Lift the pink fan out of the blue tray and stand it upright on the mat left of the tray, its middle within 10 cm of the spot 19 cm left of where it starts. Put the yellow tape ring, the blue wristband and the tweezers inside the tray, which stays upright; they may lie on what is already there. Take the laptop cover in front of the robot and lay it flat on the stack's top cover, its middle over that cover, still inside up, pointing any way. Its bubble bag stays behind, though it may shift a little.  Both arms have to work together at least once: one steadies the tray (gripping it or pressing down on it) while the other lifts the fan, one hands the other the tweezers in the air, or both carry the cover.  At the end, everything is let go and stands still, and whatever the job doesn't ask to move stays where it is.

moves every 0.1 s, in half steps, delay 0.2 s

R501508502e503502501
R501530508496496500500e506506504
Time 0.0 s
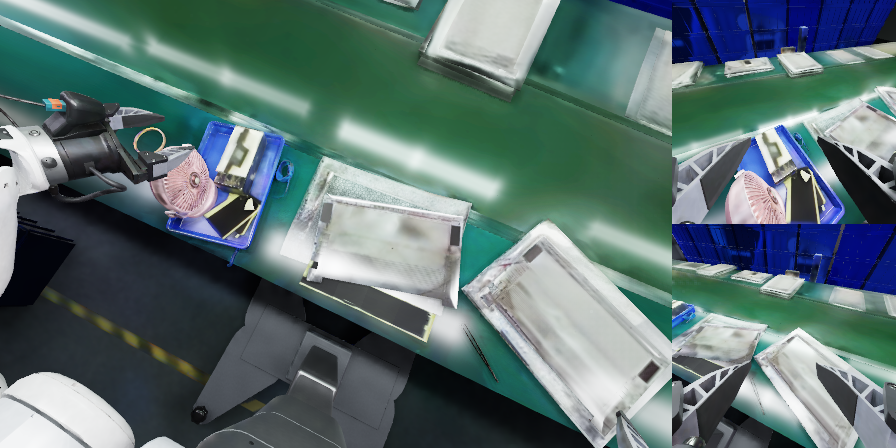C574 R601609213504559581600499495079e544599114 L430610319558559555569499428080e376601213

R501560513491490500500e515510509
R498584521488484499500e521514513
R491608524486480498500e523516518
R478624525482476499500e527518521
R465634520478470499500e529518522
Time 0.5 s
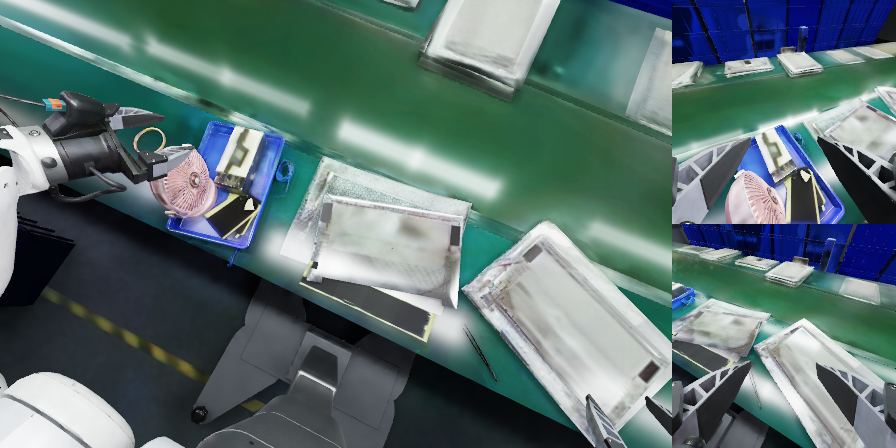C574 R601624216499565576600497504079e546601115 L430610319558559555569499428080e376601213

R456636515477466497500e530518524
R450630507476464495500e528516523
R449618498478464494500e524514520
R453598492481468495500e521510517
R463574490486476498500e515508513
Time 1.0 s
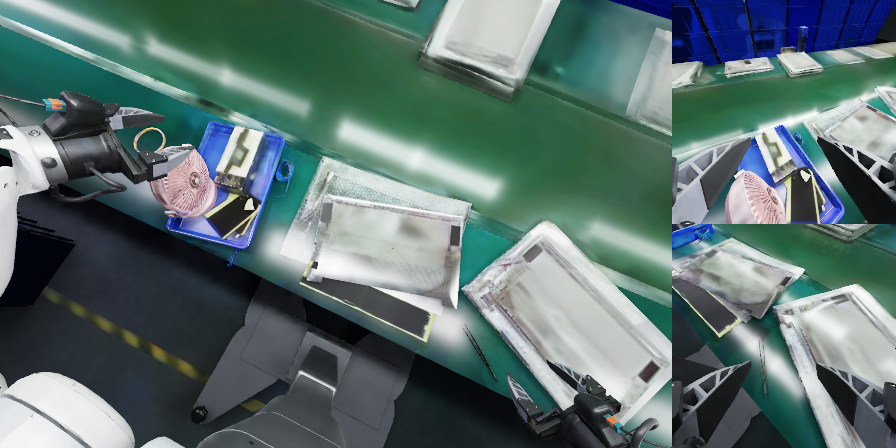C574 R589662219480581556593498536079e553605121 L430610319558559555569499428080e376601213

R478542494491486500500e510504509
R492516497496494500500e506502504
hold
hold
hold
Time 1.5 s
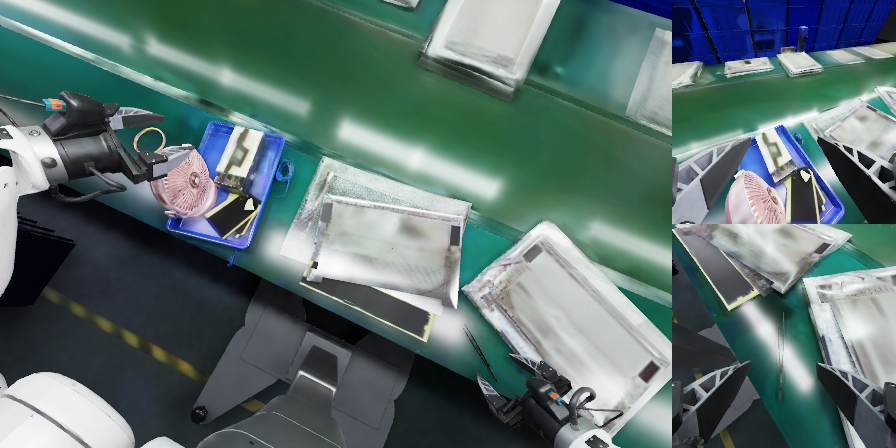C574 R583672217475585547588500547079e555607123 L430610319558559555569499428080e377601212

hold
L495504502500496500500e502504495
L479518507502484499500e512518482
L462534512504470498500e526536465
L449546509504460498500e541548454
L441552504504454498500e551554447
L439556496501452497500e561554445
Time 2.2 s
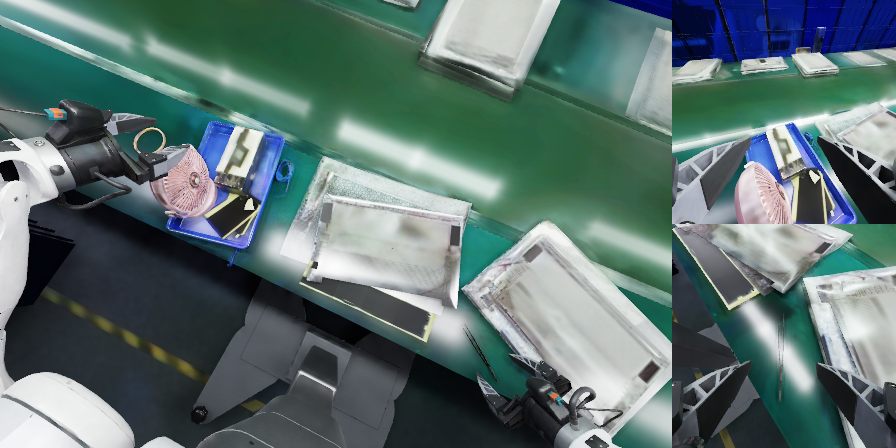C574 R584672217475585547588500547079e555607123 L422616322546558568582501443080e382607206

L444554487499454498500e565550449
L455546483499458498500e561540456
L468536481499468498500e551530467
L485522487499482498500e533518481
L496508495500494500500e515508494
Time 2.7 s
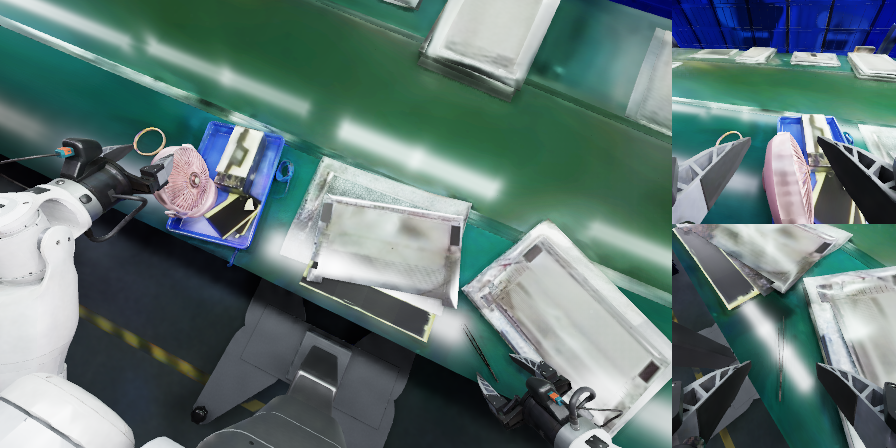C574 R584672217475585547588500547079e555607123 L407629319516557580598500480080e394617195

hold
hold
hold
hold
R500500500500500500460 L503510497500496500500
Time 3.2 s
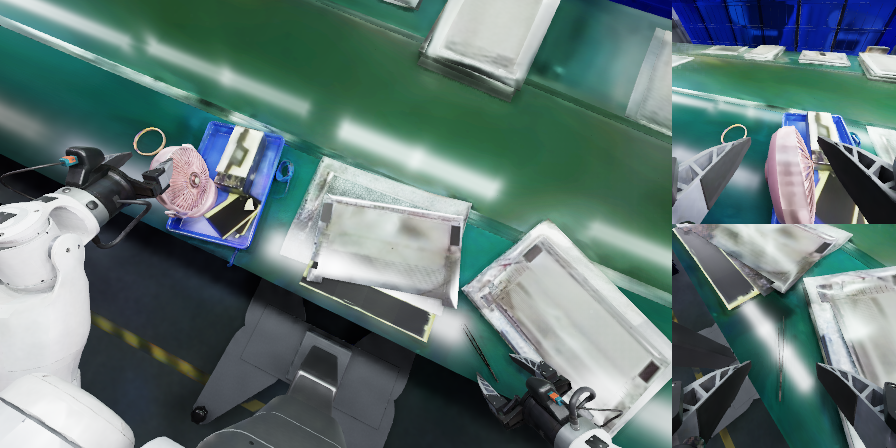C574 R584672217475585547588500547079e555607123 L406630319514557581598500483080e398619193

R500500500500500500460 L507520495
R498504501500500500460 L510524493499494498500
R497508499500500500477 L507526495500492500500
R500506500500502500490 L505516498e485484487
R500506500 L504514498e472474486
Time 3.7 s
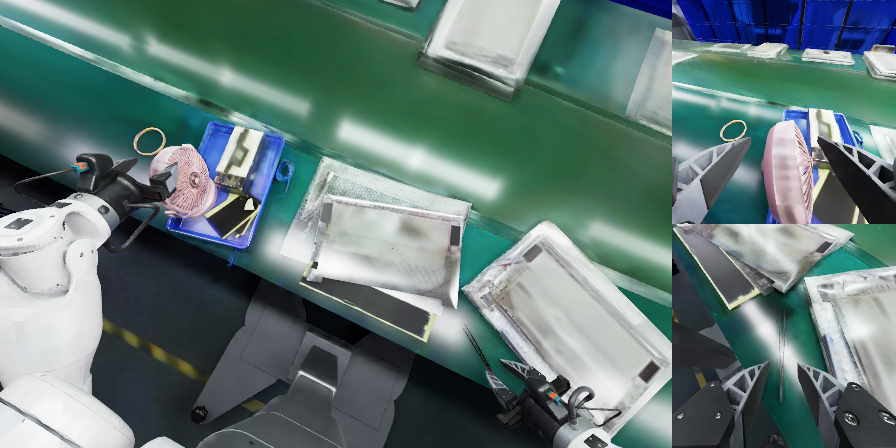C574 R583673217475585546588500547029e555607123 L407634318511558581599500487080e401620191

R497510499 L502520495
R497510499 L502522495
R497510499 L499520498
R500510500 L497520499e480482494
R500510500 L497518499e476478495
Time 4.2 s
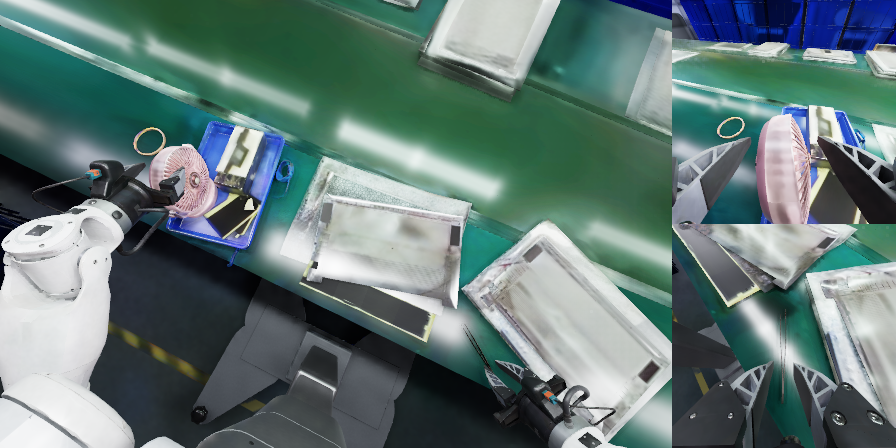C574 R583675217475585546588500547023e555607123 L409638317510557582599500487080e399617189

R500508500 L497518497
R500506500 L499516498
R500506500 L500514500
R500506500 L497512499e482484499
R500506500 L496510500e479482498
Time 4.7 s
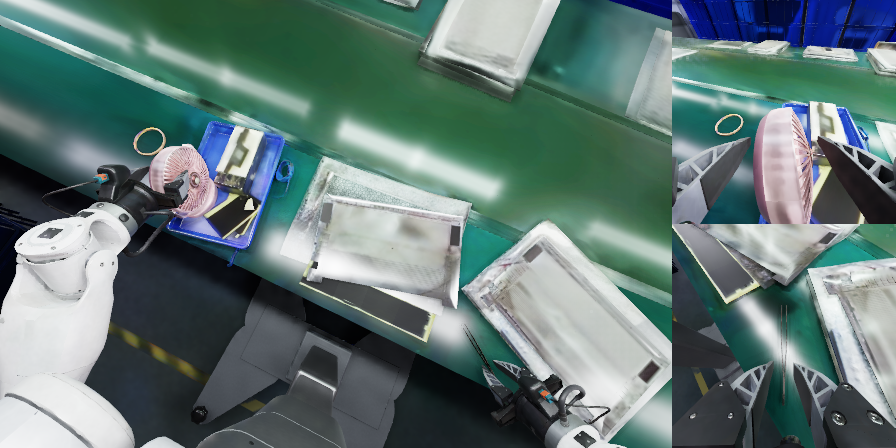C574 R583677216475585546588500547023e555607123 L409642317510557581599500487080e396615188

R501504502 L497512499
R501504502 L499510498
R501504502 L497508499
R500504500 L496508500
R500504500 L497508499e486486502
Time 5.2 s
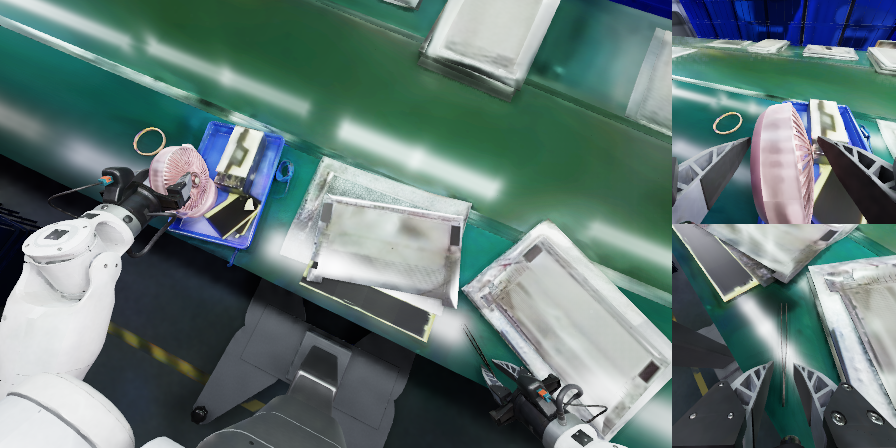C574 R583678216475585546588500547023e555608123 L409644317510557581599500487080e393612187

R500504500 L500508500e483484501
R500504500 L499510498
R501504502 L497510499
R501504502 L497508499
R500504500 L498508501
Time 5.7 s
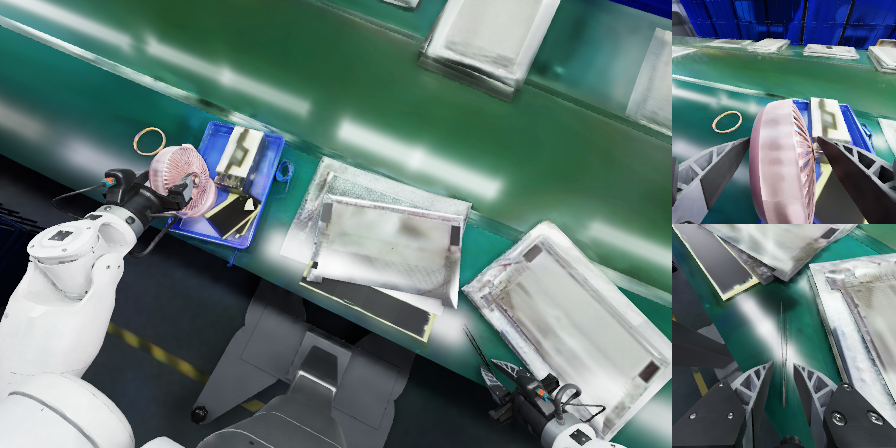C574 R583679216475585546588500547023e554608124 L409645317510557581599500488080e392611187

L498508501
R500504500 L498506501
L498504501
Le492492501
Le492492501
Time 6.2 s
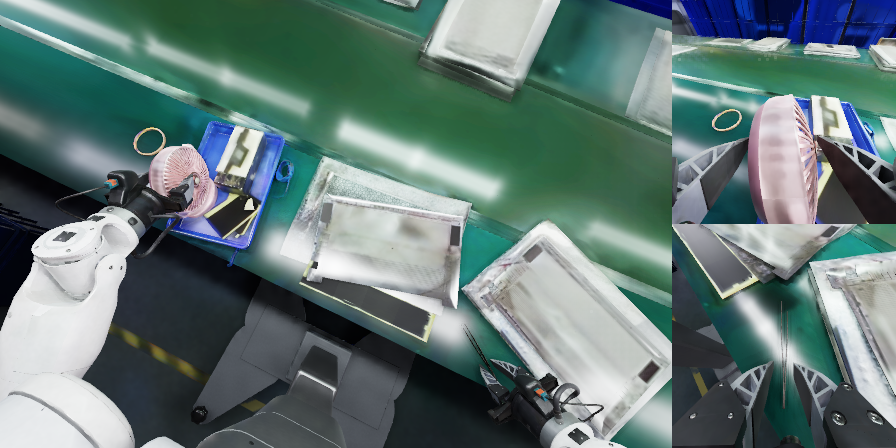C574 R583680216475585546588500547023e554608124 L409647317510557581599500488080e392611187

hold
hold
hold
hold
R500500500500502500477 L500500500500498500460
R500500500500500500477 L500500500500498500460
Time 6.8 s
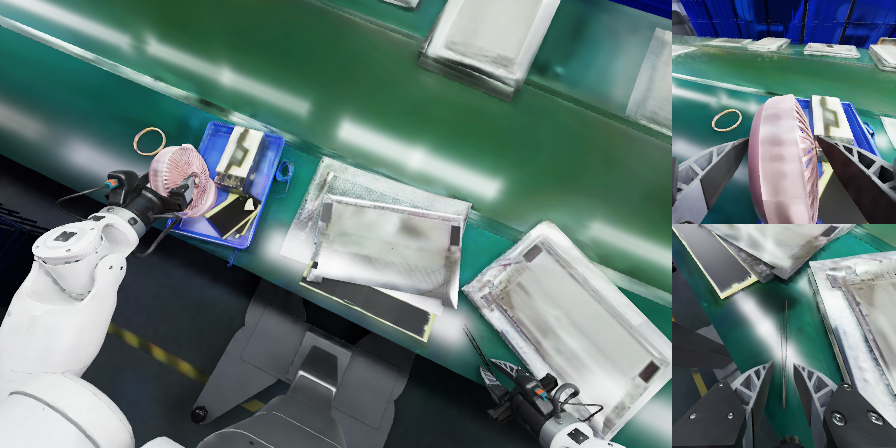C574 R583680216475585547588500547023e554608124 L408647317510557581599500488080e391610187

R500500500500500500490 L502500499499500498460
L502500499499500498460
L502500499500500500460
hold
hold
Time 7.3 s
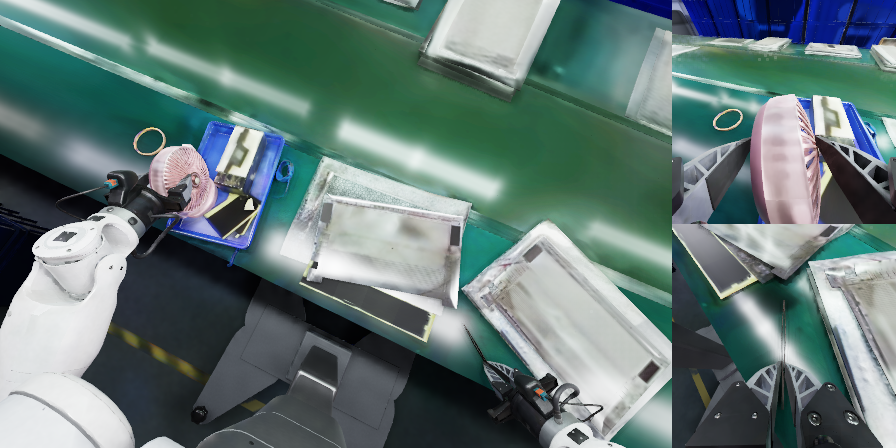C574 R583680216475585547589500546004e554608123 L408647317509557581599500488074e391610188

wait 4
R500498500 L502498499
R500484500 L500482500
R498470501 L500466500
R495448504 L492436506
R488434507 L484414509
R479430516 L470404516e469476518
R470432522 L458406519e459464520
R474448520 L455432513
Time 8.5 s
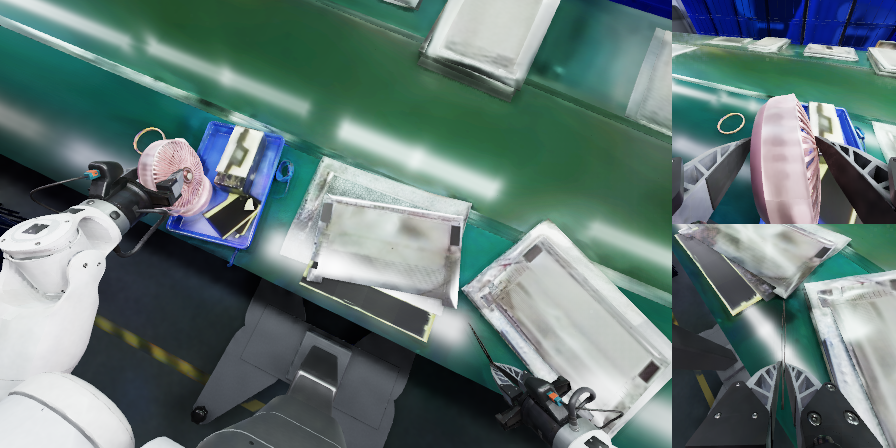C574 R580667218476585547589500546004e555606122 L407634317511558580599498488074e389609189

R481462517 L465450511
R491480508 L483474505e482476504
R497492503e507488497 L492484506e485480500
Re507490495 L493494503
L493490505
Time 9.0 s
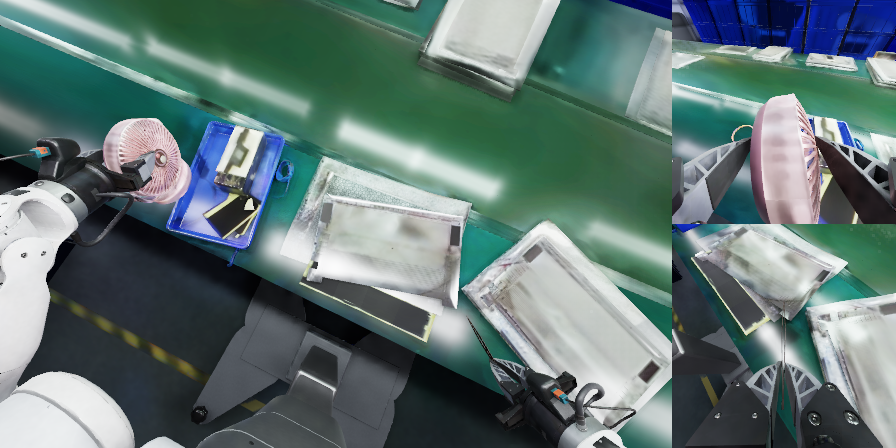C574 R576659222475585547589500546004e556605122 L402624318510558581599499488074e384604191

L493490505
L495492504
L496494502
L496496502
L498496501
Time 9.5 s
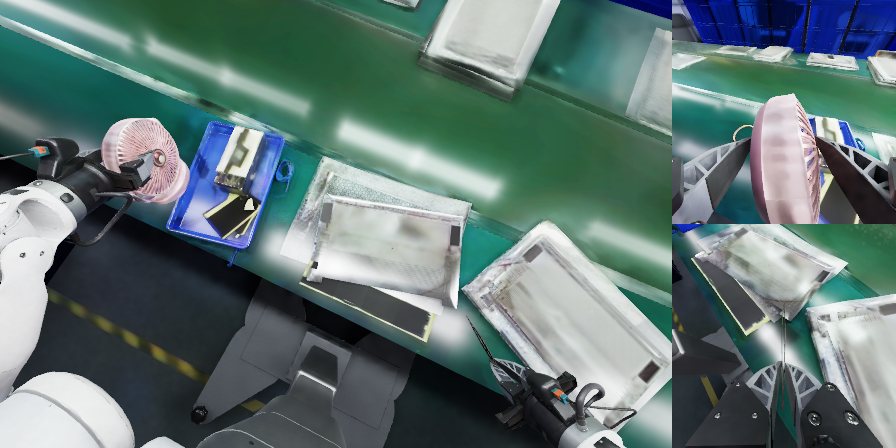C574 R576659221475585547589500546004e557604122 L401624319509558581599500488074e383603191

hold
L492500506e499502503
L469502520504498498490e500506509
L437506536508496499490e501514517
L407512547509494500490e502520525
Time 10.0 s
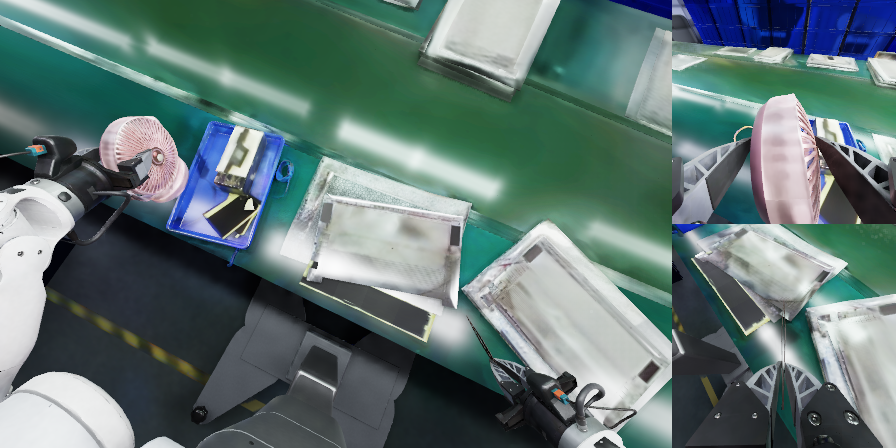C574 R576659221475585547589500546004e557604122 L399624320510557582599500488074e383604193

L389520551509492500490e504522533
L379528547509494500490e504524540
L377542534e505524541
L381556522498498501490e506522543
L397564510494500501490e506520543
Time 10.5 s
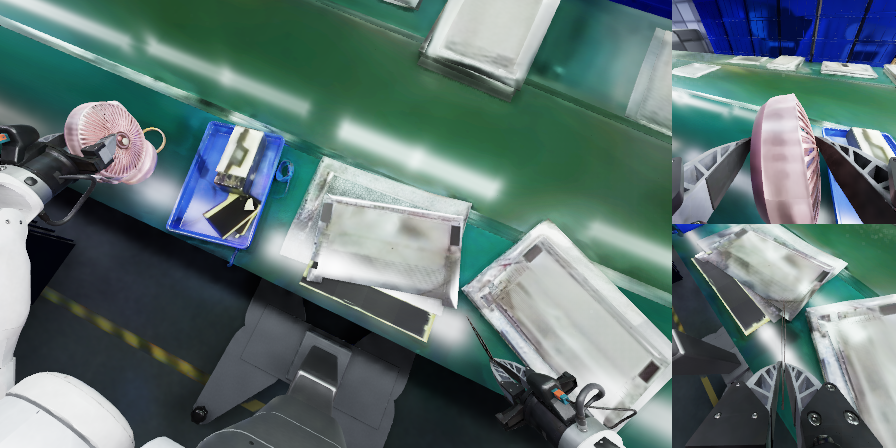C574 R576659221475585547589500546004e557604122 L375629331507551586600502491074e384608199

L417568499493502499490e506516539
L439564490492502497490e506514533
L458552488491502495490e504510524
L478530494496502495490e501504517
L491508500e501502508
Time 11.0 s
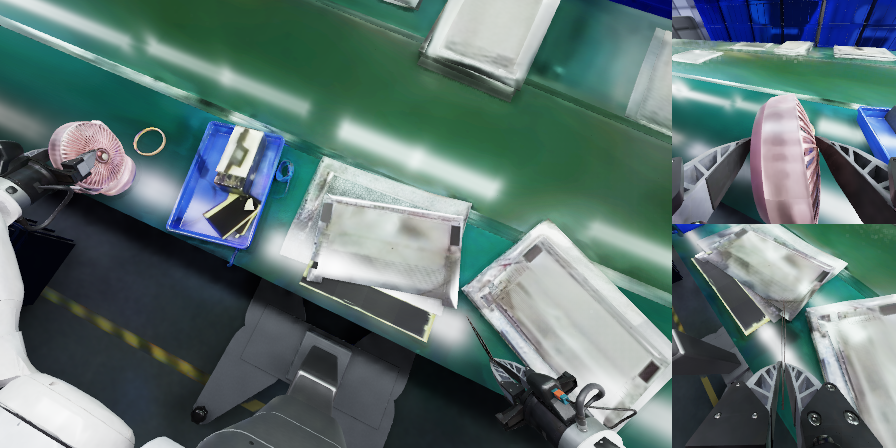C574 R576659221475585547589500546004e557604122 L353647330509557581599501488075e385612208

hold
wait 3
L500502500
L500508500
L500510500
L503512501
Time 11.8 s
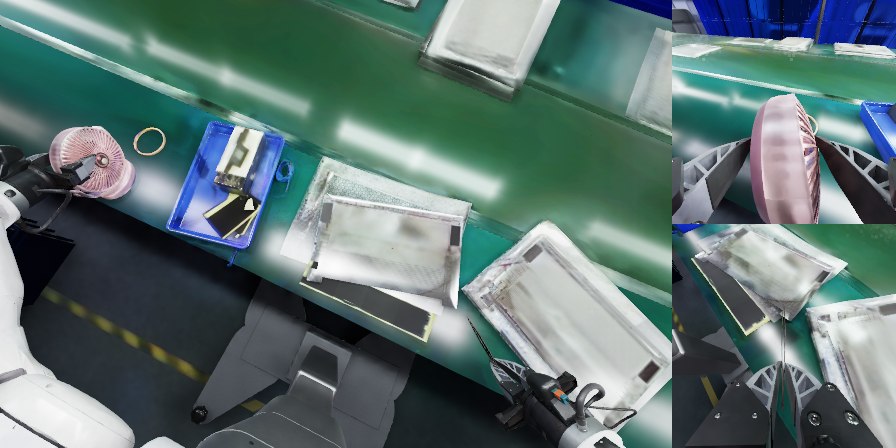C574 R576659221475585547589500546004e557604122 L351648330510557581599500488075e385613210

L503510501
L500512500
L498510501
L500506500
hold
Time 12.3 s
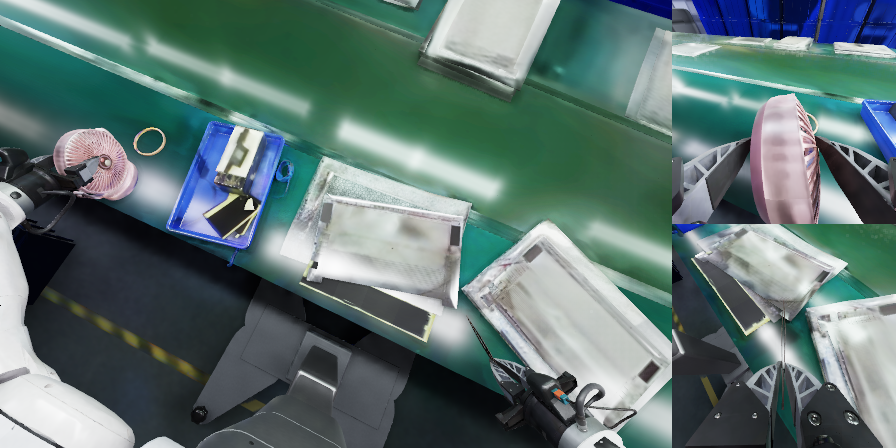C574 R576659221475585547589500546004e557604122 L351651330510557581599500488075e386613210

hold
hold
L500502500498500501514
L500502500498500501506
L500502500500500500505
L501504497
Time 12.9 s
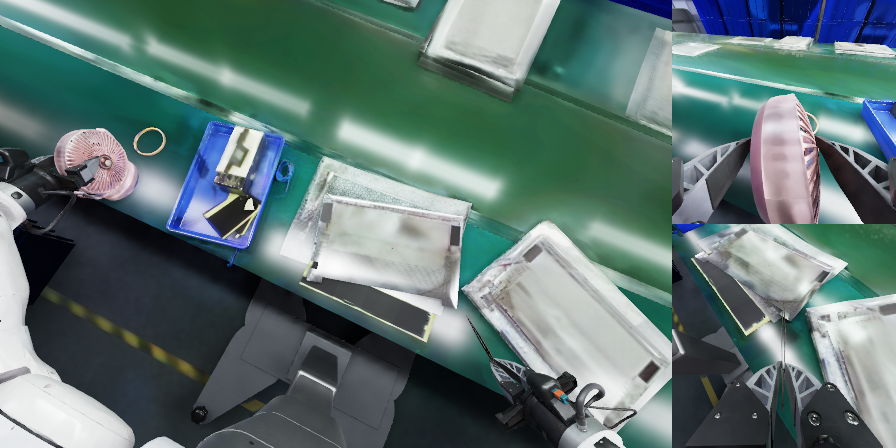C574 R576659221475585547589500546004e557604122 L351651331510557582599500488078e386613211

L501504497
hold
L500500500
L500496500
L500480500
L500462500
